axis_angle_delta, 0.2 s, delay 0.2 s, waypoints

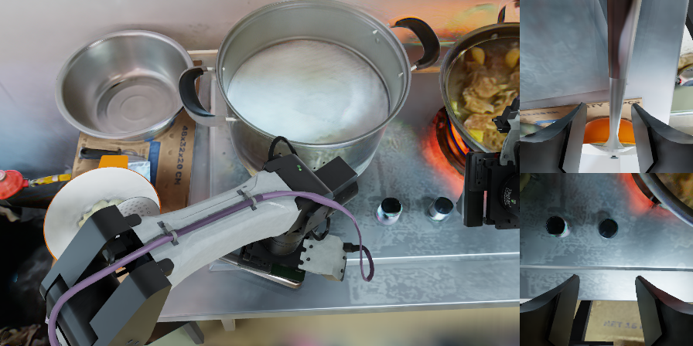R 253 -335 179, 64 1 -77, 1 -100 0, 59. L 231 13 78, 5 12 -99, -96 29 -1, 47. Camera -30 3 803, 49 -1 -87, -4 -100 -1

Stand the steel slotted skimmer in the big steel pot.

right position: -0.1 0.0 -0.1; rotation: -0.49 0.71 -0.50 0.5; gripper: 6.0
left position: -0.5 0.5 0.0; rotation: 0.87 0.49 -0.11 1.7; gripper: 4.7
